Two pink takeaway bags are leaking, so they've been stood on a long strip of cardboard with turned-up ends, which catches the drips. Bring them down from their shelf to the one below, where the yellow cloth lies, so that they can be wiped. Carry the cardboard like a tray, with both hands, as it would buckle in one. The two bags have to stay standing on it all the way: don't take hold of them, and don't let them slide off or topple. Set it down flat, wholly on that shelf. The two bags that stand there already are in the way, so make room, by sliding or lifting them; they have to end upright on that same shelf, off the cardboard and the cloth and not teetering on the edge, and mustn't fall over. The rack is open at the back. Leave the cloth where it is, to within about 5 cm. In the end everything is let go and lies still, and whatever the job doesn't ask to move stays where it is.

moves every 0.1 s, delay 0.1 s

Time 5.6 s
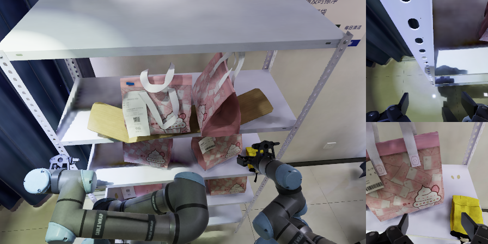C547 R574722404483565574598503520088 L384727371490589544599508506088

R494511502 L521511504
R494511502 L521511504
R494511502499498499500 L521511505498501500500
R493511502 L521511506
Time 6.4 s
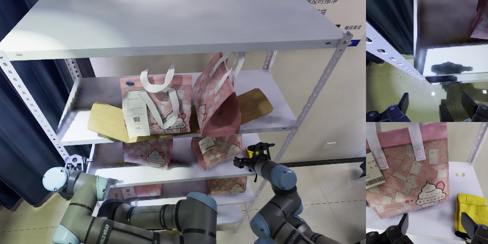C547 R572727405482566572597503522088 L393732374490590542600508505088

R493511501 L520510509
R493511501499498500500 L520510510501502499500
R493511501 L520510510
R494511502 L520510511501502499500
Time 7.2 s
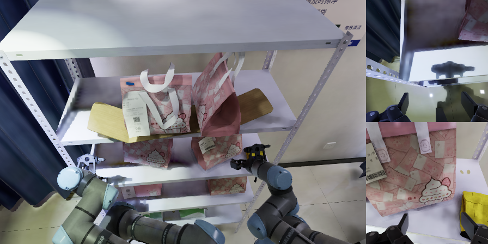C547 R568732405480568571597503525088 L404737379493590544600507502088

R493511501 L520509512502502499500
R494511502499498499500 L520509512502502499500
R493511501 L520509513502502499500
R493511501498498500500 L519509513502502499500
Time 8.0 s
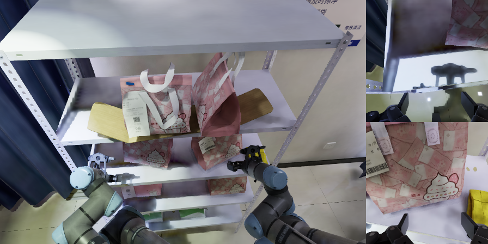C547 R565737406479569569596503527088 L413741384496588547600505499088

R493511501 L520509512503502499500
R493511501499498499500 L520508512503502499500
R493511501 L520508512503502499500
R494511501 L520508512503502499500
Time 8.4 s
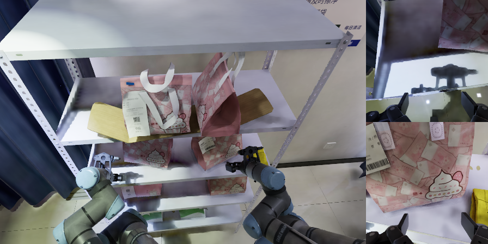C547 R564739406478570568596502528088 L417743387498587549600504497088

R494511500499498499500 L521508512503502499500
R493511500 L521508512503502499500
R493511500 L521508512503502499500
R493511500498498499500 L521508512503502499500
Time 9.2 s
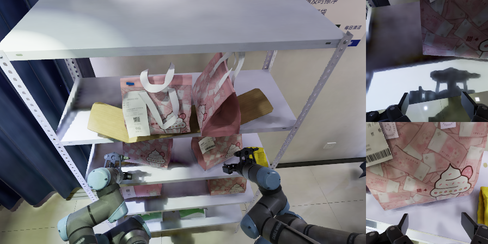C547 R561744407477571567595502531088 L428747393501585553600503494088

R493511500 L521509510504501500500
R494511500499498499500 L521508510504501500500
R494511501 L522508510504501499500
R494511501 L522507510504502499500
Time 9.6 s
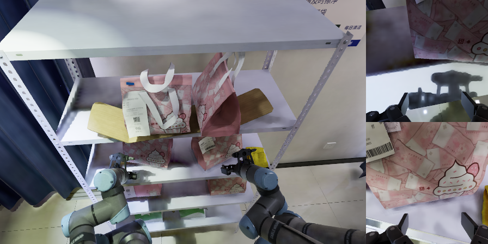C547 R559747407477572566595501531088 L433750395502583556600503493088

R493511501 L522507510504502499500
R493511500499498499500 L522508509504502499500
R493511500 L522508509504502499500
R493510500 L522508509504501499500
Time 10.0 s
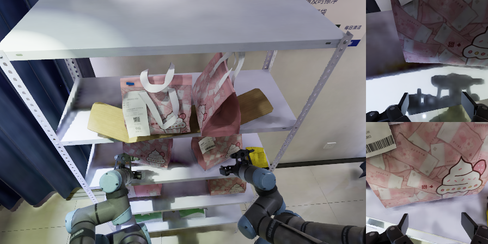C547 R558749407477572565595501533088 L438751397503581558600502491088

R495508500 L517506507503501499500
R495508500 L516505506503501499500
R496507501499499499500 L515505505
R496507501 L515505505503501499500
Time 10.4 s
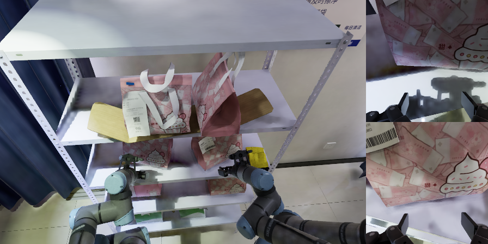C547 R556751407476573565594501534088 L442753399505579561600502490088

R496507501 L515505505503501499500
R495507501 L514504505503501499500
R495506501 L513504505
R496506501 L512503504
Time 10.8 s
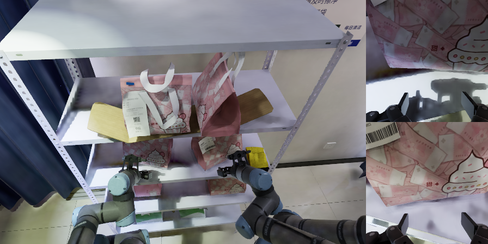C547 R555753407476573564594500534088 L446754401506578563599501489088

R497505501499499500500 L511503504502501500500
R497505500 L510503503
R498504500 L508503503502501499500
R498504500 L508503503
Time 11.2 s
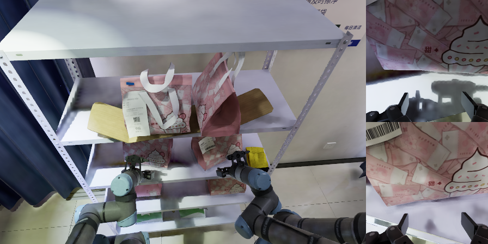C547 R554754407476573564594501535088 L448755401506577564599501489088

R498503500 L507502503
R498503500 L507502502
R498503500 L506502502501500500500
R498503500 L505501502
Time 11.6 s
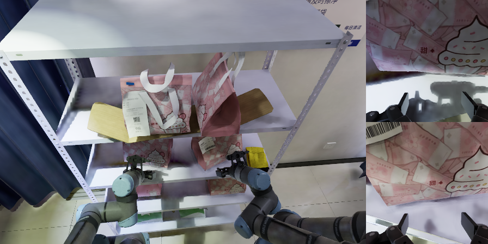C547 R554755407476574563594501535088 L450755402507576564599500488088

R499503501 L505501502
R499502501 L504501501502500500500
R499502501499500499500 L504501501
R499502501 L504501501
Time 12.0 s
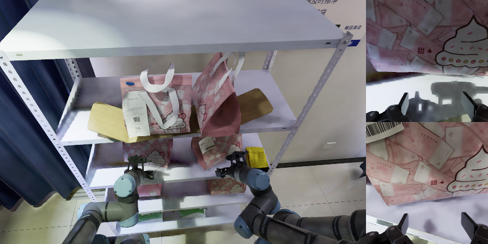C547 R554755408476574563594501535088 L451756402507576565599500488088

R499502500 L504501501
R499501501 L504501501
R499501500 L504501501
R498501501 L504501501501500499500
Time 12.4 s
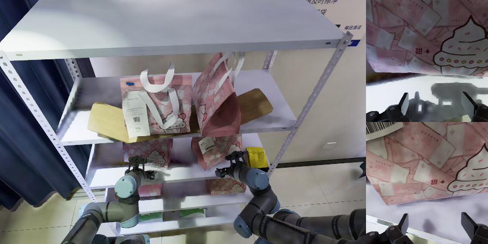C547 R553756408476574562594500535088 L452756403507575566599500488088

R498501500 L504501502
R498501501 L504500502
L503501501
L502500501
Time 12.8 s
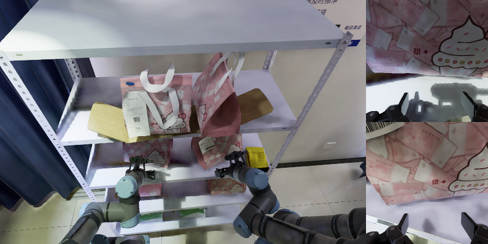C547 R553756408476575562594500535088 L453756403508575566599500488088

L501500500
hold
hold
R498500505501501500500 L502500505
R495500510501502500500 L503500511501499500500
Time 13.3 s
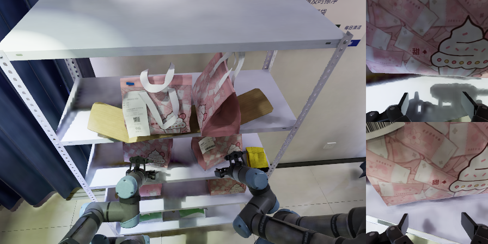C547 R553756408476574562594500535088 L453756403508575566599500488088

R492500515501503500500 L504500515502498500500
R491500519502504500500 L504499520502497500500
R490500521502504500500 L505499521502496500500
R490500522502505501500 L505499522502496500500
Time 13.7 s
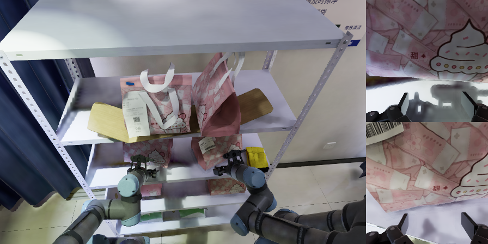C547 R551756411478574564594500533088 L454756406507574567599500490088

R489500522502505501500 L505499522502496500500
R489500522501505501500 L505499523502496500500
R490500522501505501500 L505499523502496500500
R490500522501505500500 L504499523502496500500
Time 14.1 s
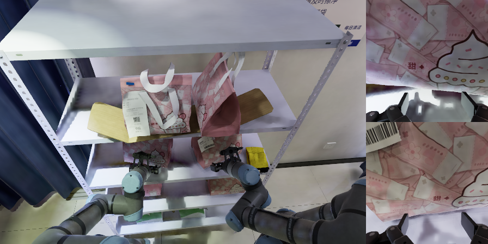C547 R548756417480573566596500529088 L456756412505573568600500493088

R490500523502505500500 L504499523502496500500
R491500523502505500500 L504499522502496500500
R491500523502505500500 L504499522502497500500
R491500523502505500500 L504499523502497500500
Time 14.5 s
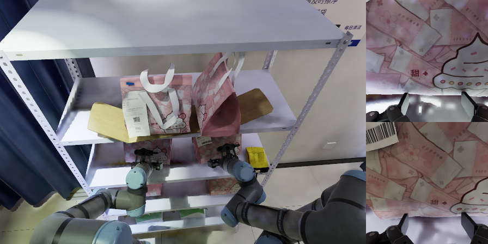C547 R546756422483572567597500525088 L457756416503572569600500496088

R491500523502505501500 L504499523502497500500
R491500523502505501500 L504499523502496500500
R491500523502504501500 L503499523502496500500
R492500523501504500500 L503499523502496500500
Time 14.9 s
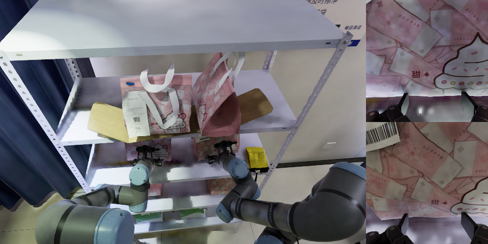C547 R544756427485571569598500521088 L458756421501571570600500499088

R492500523501504500500 L503499523502496500500
R492500523501505500500 L503499523502497500500
R492500523502505500500 L503499523502497500500
R493500523502505500500 L503499523502497500500
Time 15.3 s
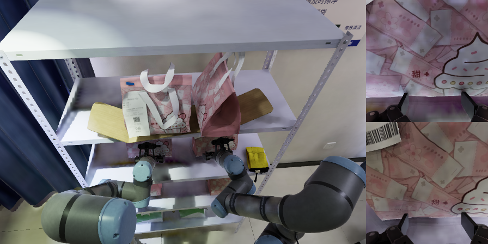C547 R542756433487570571598500518088 L458756427499570572600500502088

R493500524502504500500 L502499523502497501500
R493500524502504500500 L502499523502497501500
R493500524502504500500 L502499523502497501500
R494501524502504500500 L502499523502497500500
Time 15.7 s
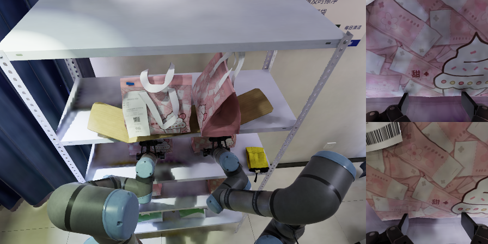C547 R540756438490568572599500514088 L459756432497569573600500504088

R494501524502504501500 L502499523502497500500
R494501524501504501500 L502499523502497500500
R495500523501503501500 L501499522502497500500
R495500522501503500500 L501499521502498500500
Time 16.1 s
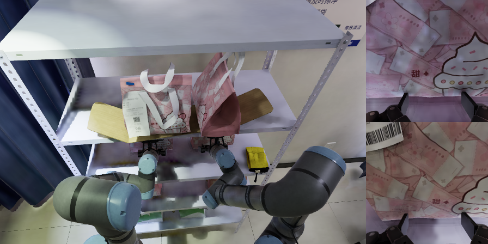C547 R538756444492567574599500511088 L460756437495568573600500507088

R496500518 L501499517
R497500517 L500499516
R497500516501501500500 L500499515
R498500515 L500499515501499500500
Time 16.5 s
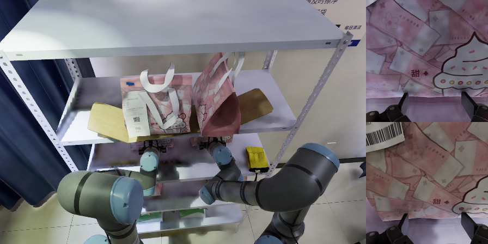C547 R537756449493567574600500509088 L460756442494567574600500508088

R498500514 L500499514
R498500513501500500500 L499499513
R498501511 L499499511501500500500
R498501510 L499499510
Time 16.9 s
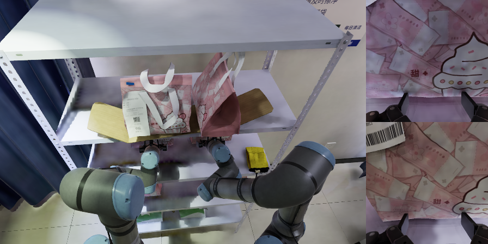C547 R536756452493566575600500509088 L460756445494566575600500509088

R499501509 L499499510
R499500508 L499499509501500500500
R499500508501500500500 L499499509
R499500507 L499499508
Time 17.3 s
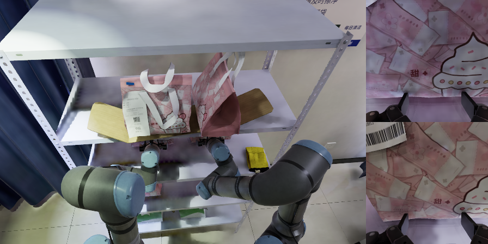C547 R536756455493566575600500509088 L460756447494566575600500508088

R499500507 L499499508
R500500506 L499499507
R500500506 L499499506501500501500
R500501505 L499499506
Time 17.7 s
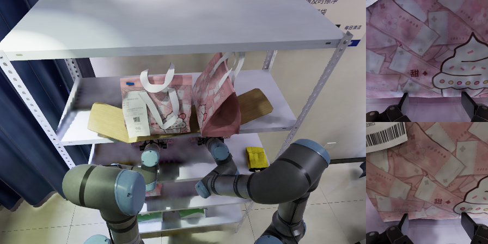C547 R535756456493565576600500509088 L460756448494566575600500509088

R500501505 L499499505
R500501504 L499499505
R500501504 L499499505
R500500504 L499499505
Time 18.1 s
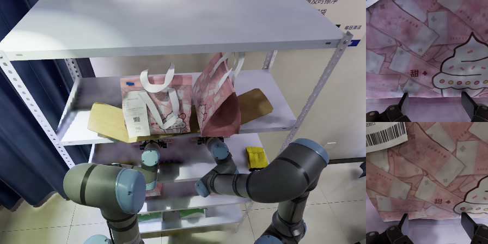C547 R535756457493565576600500509088 L460756449493565576600500508088

R500500504 L499499505
R500500504 L499499505
R500501504 L499500505
R500501504 L499500505
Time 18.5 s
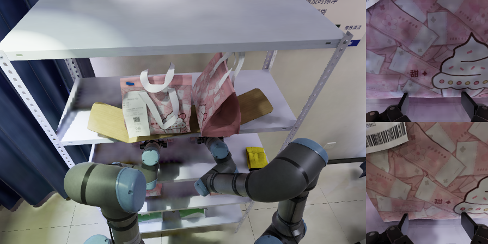C547 R535756458493565576600500509088 L460756450493565576600500508088

R500501504501500500500 L499500505
R501501503 L499500504501500500500
R501501503 L499500503
R501500502 L499499502
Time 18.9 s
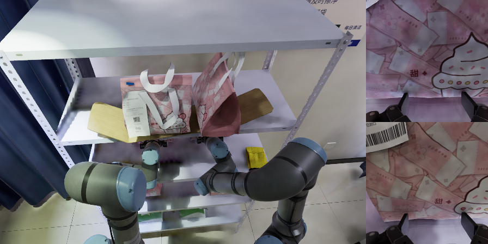C547 R535756459493564576600500509088 L460756451493565576600500508088

L499499502
hold
hold
hold
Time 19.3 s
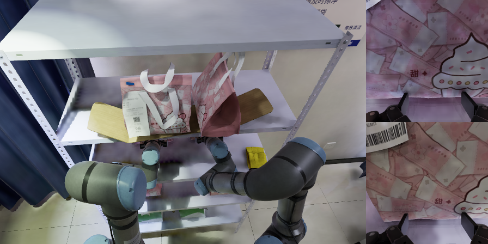C547 R535756460493564576600500509088 L460756451494564576600500508088

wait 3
R502497495500503499500 L499498495499502498500
R503493491500507499500 L497496489498505496500
R504490486500510499500 L496494484497507495500
R504488483500511499500 L495493479497509494500
R505486481501512499500 L494492478497510493500
R505486480501512499500 L494492477497510493500
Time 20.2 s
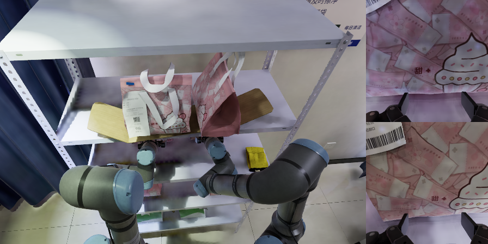C547 R536754457499564577600499502088 L459755449500566575600497503088

R506485480501513498500 L494491477497510493500
R506485480502513498500 L494491476497510493500
R506486480502513498500 L495491476497510493500
R506486480503512499495 L495492476497510493495
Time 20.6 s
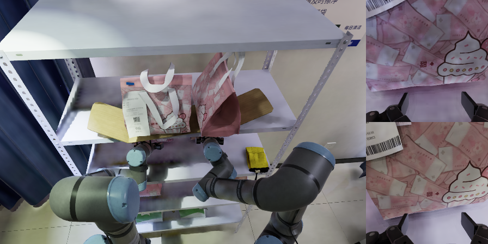C547 R538750452510563577599497490088 L457752443511567573599490494088

R506486480503512499495 L495492476497510493495
R506486480503512499495 L495492476498510493495
R506486480503511499490 L495492476498510492490
R507486480504511499500 L495491476498510492500
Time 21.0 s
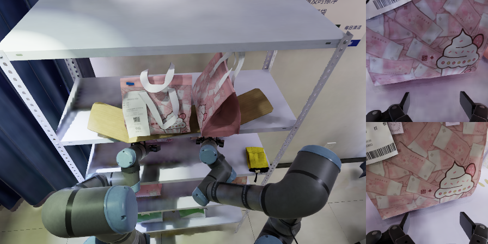C547 R539747448517562577598497481083 L456750438520568570598485487083

R507486480504511499500 L495491476498509492500
R507486480505511499500 L495491476499509492500
R507486480505511499500 L496491476499509492500
R507486480505510499500 L496491477499509492500
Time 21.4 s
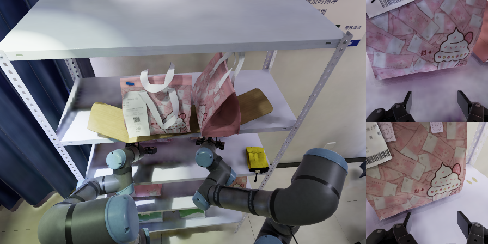C547 R541744443526559577595497470077 L454748432531567567595477479078

R508486480506510499500 L496490477499509492500
R508486480506509499500 L496490477499509492500
R508486481507509499500 L496489477499509492500
R508486481507509499500 L497489477499509492500
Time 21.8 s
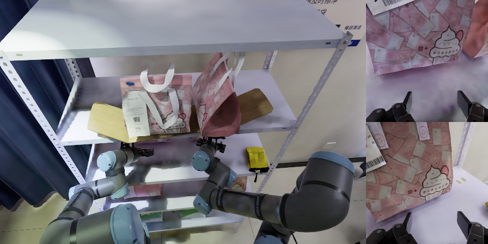C547 R543741439532555577593497463077 L453746427539566564592472473078

R509485481508508500500 L497488477500509491500
R509485481508508500500 L497488477500509491500
R509485482509507500500 L497488478501508491500
R510486482509506500500 L498487478501508491500
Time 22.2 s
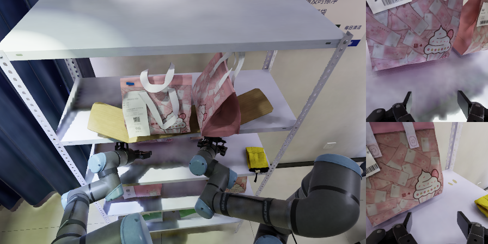C547 R545737434539550578590500455077 L452742422550563560587465465078

R510486482510506500500 L498487478501507490500
R510486483511505500500 L499486479502507490500
R511485483512504500500 L499486479502506490500
R511485484512504500500 L499485480503505490500
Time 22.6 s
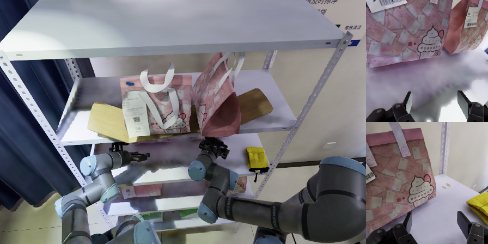C547 R547734430542544579587503452077 L452740417557558558582459460078

R512485485514502500494 L500484480504504490494
R513484486515501500494 L500483481505504489494
R513485488516500500494 L501483482505503489494
R514484490518497500490 L502482483506502489490
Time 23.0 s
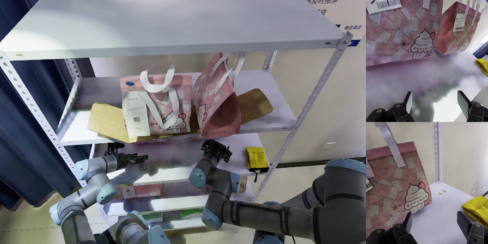C547 R551729426545533583586509450073 L451735412565551557576453455073

R515484492520495500500 L504481485507501489500
R514485493520494500500 L504482487507500490500
R514484495522492499500 L506480489508499490500
R514484496523491499500 L506479491509498489500
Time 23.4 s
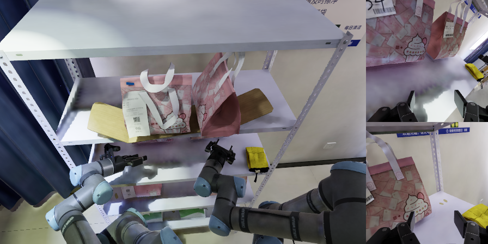C547 R554726425542521588588516454068 L452732409569543558572449452068

R512486497520492498500 L506481493508498491500
R513485496521491498500 L507481496509497491500
R513484496522490497500 L508480498510496491500
R512486496520491497500 L507482499509496492500
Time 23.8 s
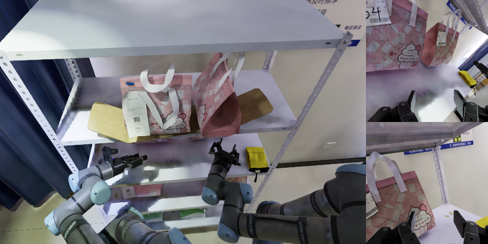C547 R557722424536504593591521464067 L453727407571533562568447449068

R512485495520490498500 L509482501510495491500
R513485494520490498500 L509481502511495490500
R513485493519490498500 L510481503511495490500
R514485492518489499500 L510480504512494488500
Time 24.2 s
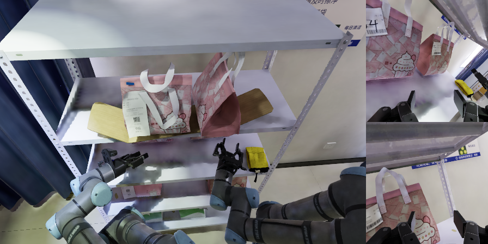C547 R560718423529487595594525475067 L455722407571522567566447447068

R515485492517488500500 L510479504514493488500
R515485492516488501500 L510479504514493487500
R516486492514487502495 L509478502515492486495
R516486492512486502495 L508477500516492486495
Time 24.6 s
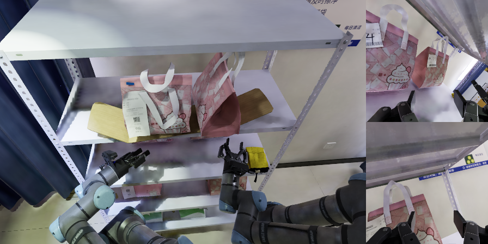C547 R564714421520473594596527488067 L457717408569507573564446445068

R515486492511486502495 L507478499516492486495
R515486492508486502490 L506477496515493486490
R515486492507486503500 L505477494514493487500
R516487491505486503500 L504477492514493487500
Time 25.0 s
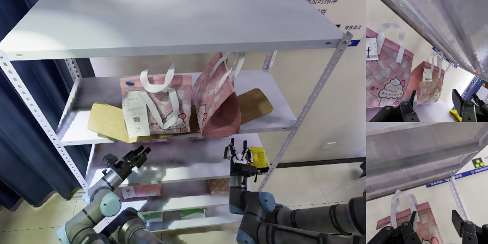C547 R567711419510464593596529501062 L459711408563490577561446442063

R516487491503485504500 L503477490512493489500
R515486490502485504500 L503478489511493490500
R515485490500485504500 L502479488509493490500
R514485489499486504500 L502480487507492491500
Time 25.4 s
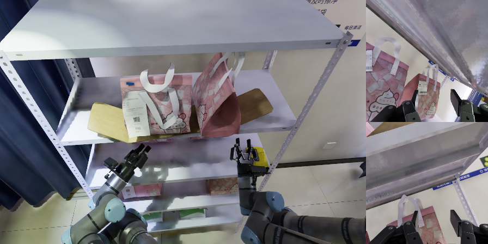C547 R571707417500461592594531514057 L460705406557475579560447440058

R514485488498486504500 L502480487506492492500
R514485488497487504500 L501481486504492493500
R513485487496487505500 L501480485503491494500
R513485486495488505500 L501481484502491494500
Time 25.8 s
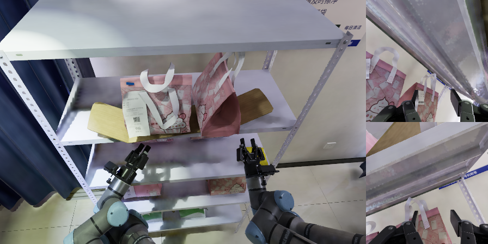C547 R575703414489462592590535525057 L460700403548467581560445442058

R512485486495488505500 L501482484501491494500
R512485485494489505500 L501483482500490494500
R511485485493489504500 L501484481500490494500
R511485485493490504500 L501485480499489494500
